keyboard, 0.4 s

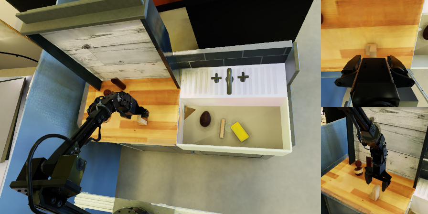R -275 624 194, 0 100 1, 99 0 -14, 56. Camera 792, -29 91 31, 95 30 0

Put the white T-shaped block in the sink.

> a2 f14 w1 x1
